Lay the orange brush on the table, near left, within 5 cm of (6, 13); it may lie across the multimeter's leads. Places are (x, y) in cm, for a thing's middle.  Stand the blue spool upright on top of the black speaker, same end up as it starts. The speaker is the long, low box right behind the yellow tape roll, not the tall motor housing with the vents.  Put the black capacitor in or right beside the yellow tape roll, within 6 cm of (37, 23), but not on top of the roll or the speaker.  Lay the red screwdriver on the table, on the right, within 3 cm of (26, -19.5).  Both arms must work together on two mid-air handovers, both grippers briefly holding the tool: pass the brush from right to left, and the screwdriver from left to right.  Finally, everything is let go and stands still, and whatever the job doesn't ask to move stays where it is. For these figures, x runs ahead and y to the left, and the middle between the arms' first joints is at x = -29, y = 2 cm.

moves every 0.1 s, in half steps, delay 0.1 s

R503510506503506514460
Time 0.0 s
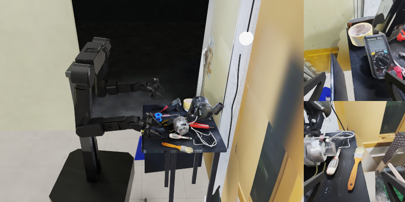C534 R513780580594532491490500400099e392782583 L522788695591539490489500401099e404782717

R509520513505512526460 L502496500
R521512524509512523467 L502494500
R531506529510510521487
R528514517507512525500
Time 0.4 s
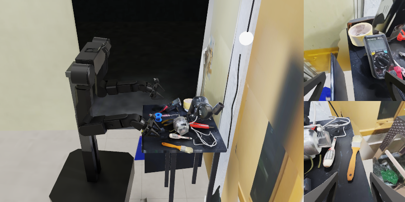C534 R513786580584552483480501402052e397783587 L522788695591539490489500401099e404782717

R526522515507512527500
R528522517509512527500
R530522513509512527500e566494501
R529520511506506515500e551494487
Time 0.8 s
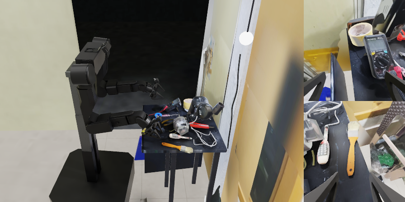C534 R515792581567571478468502405052e406783591 L522788695591539490489500401099e404782717

R529518507499498506500
R517522494
R517514494498500502500
R518508496498500502500
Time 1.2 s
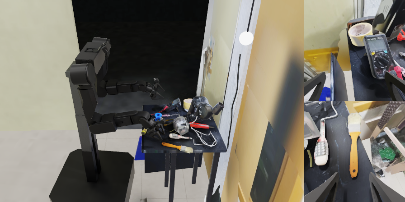C534 R517797582564573479468501405052e411782590 L522788695591539490489500401099e404782717

R520506496e522494478
R520506496500500502500e522494476
R517508494
R518500496
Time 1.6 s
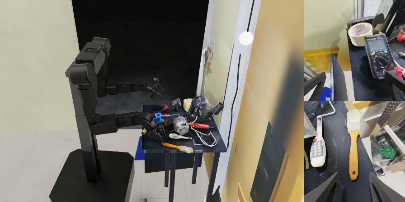C534 R518799581563575479467501406052e412782588 L522788695591539490489500401099e404782717

R512498499
R512494499
R512492499
R512492499
R512492499
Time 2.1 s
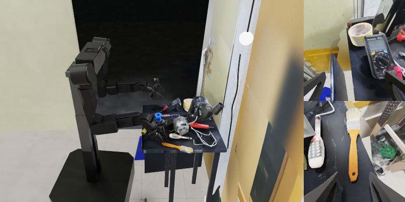C534 R519800581563575479467501406052e413782588 L522788695591539490489500401099e404782717

R510494499
R506496499
hold
hold
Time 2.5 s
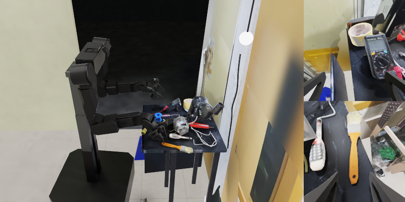C534 R520799581563574479467500405052e415781587 L522788695591539490489500401099e404782717

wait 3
R512524497
R525550491500502500500
R523556489
R515548492501502506500
R509530493
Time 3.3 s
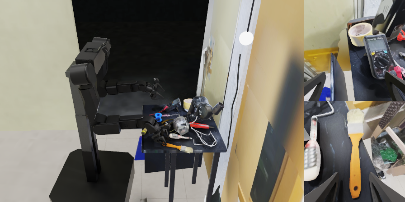C534 R525807580564574478468500405052e417781587 L522788695591539490489500401099e404782717

R506522495
R504514496e505498489
R502510496e505498487
R503504494
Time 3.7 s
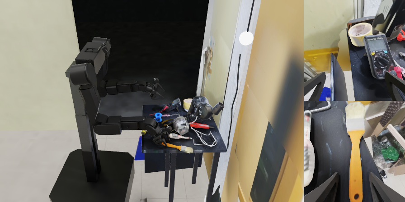C534 R526810579563575478467500406052e418781586 L522788695591539490489500401099e404782717

hold
R500502504500500500460
R500502504500500500460
R500502502500500500470
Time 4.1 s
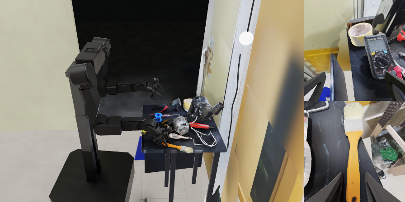C534 R526810579563575478467500406017e419780585 L522788695591539490489500401099e404782717

R500500502500500500491
R498502502500500500493
R498502502500500500493
R498502502500500500494
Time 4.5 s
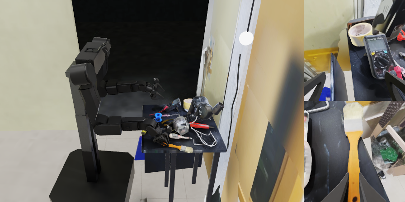C534 R526810579563574478467500406015e419780585 L522788695591539490489500401099e404782717

R486474499
R474448497
R479448496
R471450491498498496490
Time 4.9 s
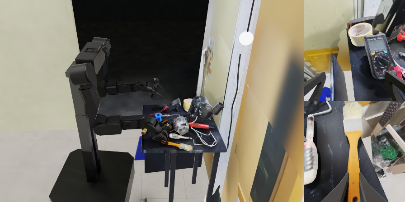C534 R525803579563574479467501406015e418780584 L522788695591539490489500401099e404782717

R459448488498496500490
R458434486498494498490
R465434490498480496490
R467438491498466496490
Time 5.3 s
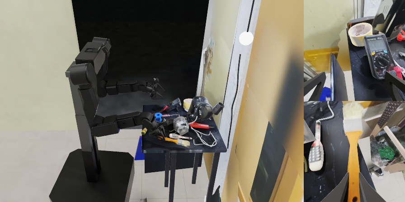C534 R519792580564575485475502403015e414780578 L522788695591539490489500401099e404782717

R462446482496462496490
R462446482496462496490
R462444484496464498490 L497494486502516504500
R464444486496464498490 L491488471507532505500
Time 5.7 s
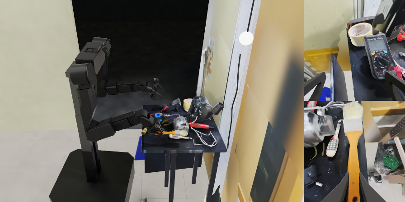C534 R514782580566575505504502400015e410776565 L522789692590541486485499401099e404781720

R467446495496464496490 L491476477512536503500
R468448505496462496490e490458421 L491474473511538505500
R474456525496462496490e499458430 L494470466508538503500
R480466536492460497490 L499468470510538501500
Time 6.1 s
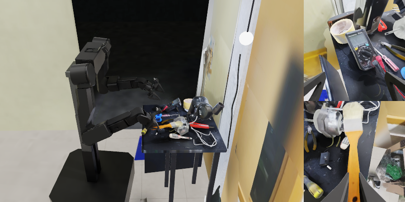C534 R508774581562575521531501405015e409770552 L518786687581547466459504409099e408778730

R490476557498458496490 L497472468510538503500
R496486559498458496490 L497476468511538505500
R500500552498460498490e534464462 L497474468510538503473
R505508548498462500490e540464464 L497476472510536503473
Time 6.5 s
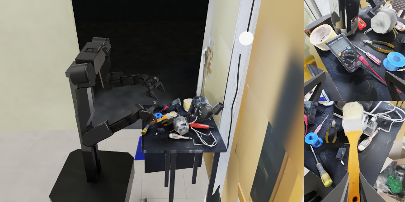C534 R506771595555573540558501419015e413764545 L516781679567552447436506424088e417774739

R501516544494460503490 L495482472511536505484
R503514550498462500490 L495486472511538507500
R504514552500462500490 L497488474511538507500
R506514552500462502490 L500488478513536507500
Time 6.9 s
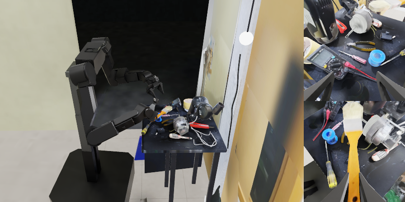C534 R505774605541574553580500439015e422759542 L513776672548558434417507445070e428769745

R508514553498462502490e562476501 L497490476511534507500
R506514560500460500490e565480509 L499490474511534507500
R503514562500458500490 L497494474511536509500
R505516562502462502490 L501494476513536507500
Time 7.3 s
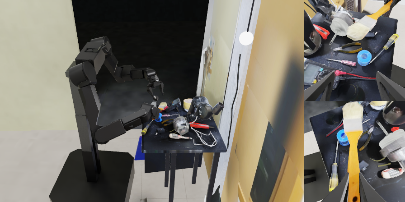C534 R505776616524575562594499465015e433755543 L510773665526563427405505470070e441763747

R507514564502462502490 L501500476513534507500
R507512562502460502490 L499504472511534509500
R508506539500478502490 L501514468511530509500
R508502515 L504522465509524507500
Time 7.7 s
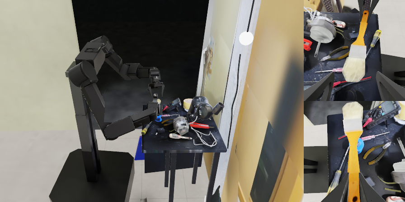C534 R506778626508575566599499489015e443753548 L508772659505570429400502495070e454757746

R498502504 L503518468503516506500
R496502502 L500518466500506504500
R496502502 L503516472
R496502502 L501518474
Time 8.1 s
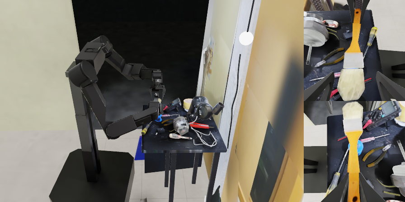C534 R507778626508575566599499488015e445753549 L508775655500571430400501501070e459756743

L499518476
L498518480
L498518480
L498516480
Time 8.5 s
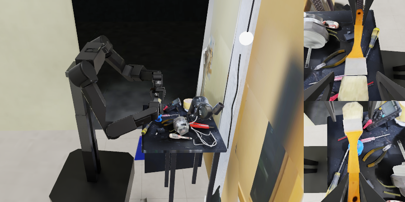C534 R507778626508575566599500488015e445753549 L509777652500571430400502501070e459757740

L496516478
L496516482
L495512487
L495512492
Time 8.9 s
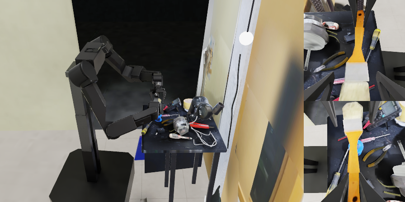C534 R507778626508575566599500488015e445753549 L509778650500571429400502501070e460758738

L495512492
L495512492
L495512492
L495508494
L496506496
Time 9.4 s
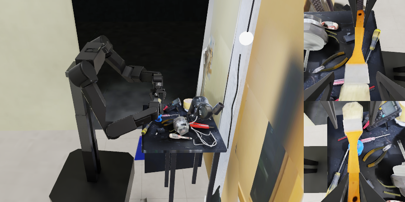C534 R507778626508575566599500488015e445753549 L509779649500571429400501501070e460758738

L498506498
L498504498
hold
hold
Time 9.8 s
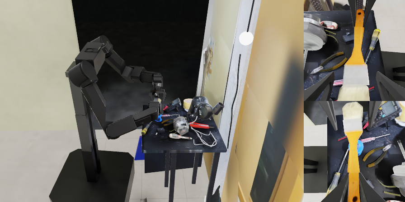C534 R507778626508575566599500488015e445753549 L509779649499571430400500501070e460759738

hold
L500500500500502500460
L500500500500500500460
L500498500500500500463
L500496500500502500483
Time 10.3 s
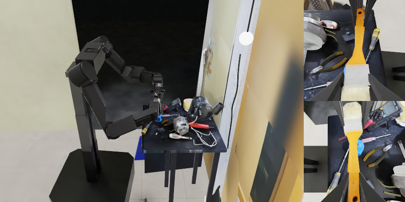C534 R506779626508575566599499489015e445753549 L509780649499571430400500501037e460759738

L500496500500500500484
L500496500498500500484
L500496500498500498484
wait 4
R500500500500500500530
R500500500500500500530
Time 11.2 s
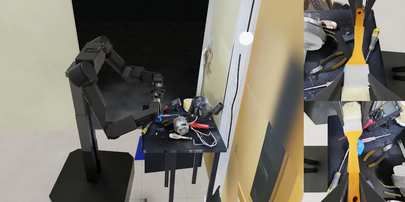C534 R507779626508575566599500488021e445753549 L508780649499571429400500502036e460759738

R498500500500498500522
hold
hold
hold
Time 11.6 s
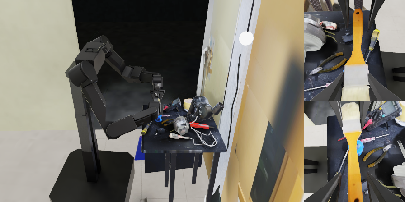C534 R506779627508575566599500488043e445752548 L508779649499570429400500502036e459759738

hold
R499480476
R497460452
R502464441
R508468429495502492500 L490510519
R506472429499502494500 L478518539
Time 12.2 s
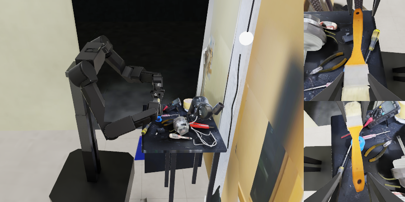C534 R504774620505574567599502490043e442749543 L508779649499570429400500502036e458759739

R507476413500506496500 L472526555502502502490
R513480430498506496500 L485520548
R513486434498506496500 L487518546
R511484430502506496500 L475522551
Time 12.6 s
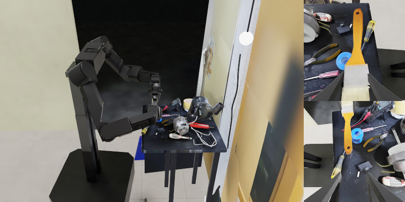C534 R503772609506573568599501490043e438744536 L503783656498570428400500503036e452759745

R512484408502510498500 L465538570
R512492420498510500500 L478528555
R508494429498510500500 L485530544
R504488427502506498500 L486540540
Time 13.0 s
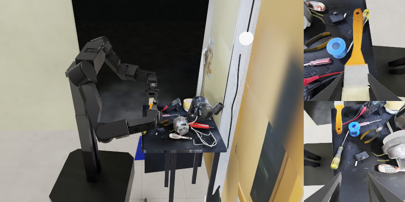C534 R504771597509571570599501487043e435741531 L498789666498570429400501504036e444760750

R505488411500510498500 L479556550
R508494423498510500500 L487548544503498506490
R506496459500506500500e492474481 L497542532
R506496483e499480488 L505540524
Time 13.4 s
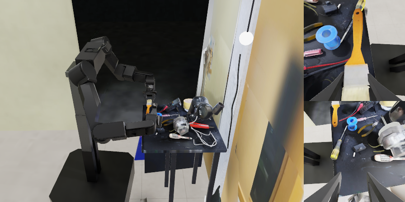C534 R504769587512569572599501484043e432738528 L495798672498571430400502505036e439762751

R504500481494502499500 L500540516
R508490485 L497534506e500496504
R509490487 L498526498e507492507
R507490489 L492526505
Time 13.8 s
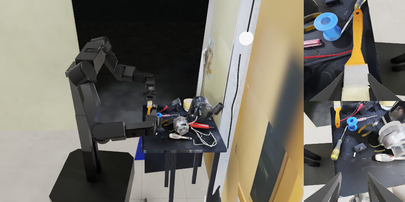C534 R504770586511570571599501483043e432737527 L494803674498569428400501504036e438762751

R507490489 L500522516
R503494492e503484492 L502520516
R504496496e503484492 L499522514
R498502496 L499522512e510484515
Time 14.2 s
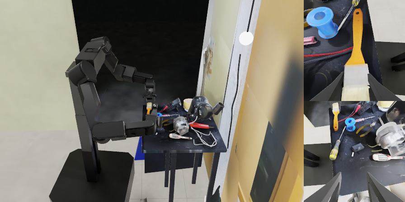C534 R505769584513570570598500482043e432735526 L494807675498570429400501504036e438762752

L497518510e512482517
R498502504 L496516517506504501490
R498502504 L503506512
R498502504 L505502508
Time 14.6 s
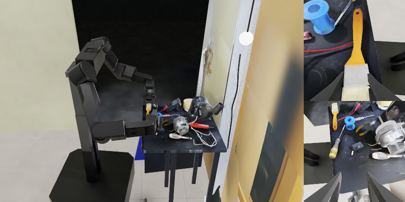C534 R505769584513570570598500482043e432735526 L493809676497570429400500504035e438760753

L505502506
L505502506
L507500505
L507498505
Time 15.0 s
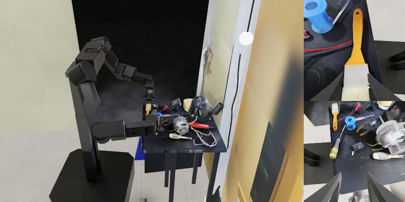C534 R504769585513570570598500482043e432734526 L493809676497571429400499504035e439760753

L504498504
L502500500
hold
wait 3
L500498500500500500519
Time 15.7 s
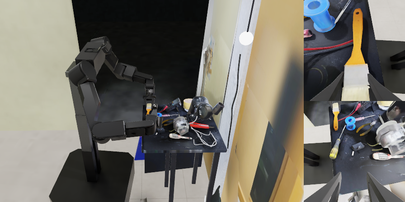C534 R504769585513570570598500482043e432734526 L494809676497571430400500504035e439760753

L500498500500500500519
L500498498500500500516
hold
hold
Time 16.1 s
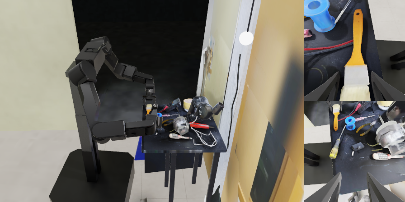C534 R504769585513570570598500482043e432734526 L494809676497571430400500504052e439759754

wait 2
L500468502504506498500
L501436506509510493500
L510422501516522482500
L511424489520528480500
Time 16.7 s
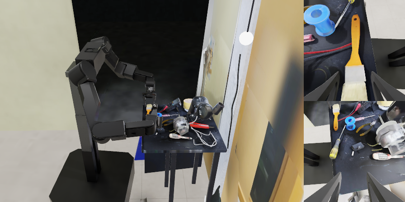C534 R504769585513570570598500482043e432734526 L494800678495576435401502510052e444756755

L512438461520532480500
L512452446522532478500e582462479
L511468432520532482500e586470461
L510478423520534482500
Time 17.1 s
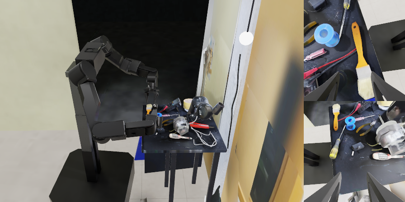C534 R504769585513570570598500482043e432734526 L498791672494587451406511531052e458748752

L511482410516532484500
L508486409517532486500
L515490418520530484500
L516490420520530484500
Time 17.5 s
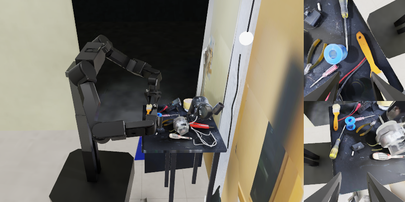C534 R504769585513570570598500482043e432734526 L501788658497594466417516553052e474743740

L513488416521530486491e579454409
L513488418521530486491e576442405
L520488421522530484494
L518492420522530484500
